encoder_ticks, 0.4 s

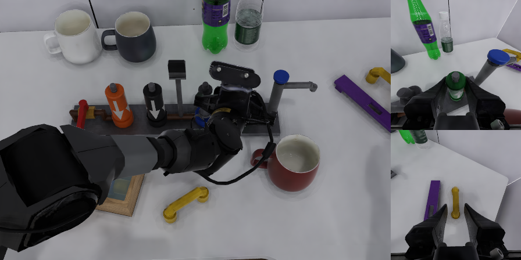R joints -28 128 -83 61 46 -113, 480 -425 68, 58 39 -72, 61 -79 6, 35. L joints -55 128 -83 -80 -32 59, 420 -82 101, 81 -26 -52, -30 -95 1, 36. Camera -23 -13 719, 50 3 -86, 2 -100 -2
1727,3500,1106,2742,2569,767,35,1425,3507,1107,1140,1686,2720,36

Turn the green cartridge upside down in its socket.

1727,3500,1106,2742,2569,767,36,1419,3483,1096,1079,1685,2787,22
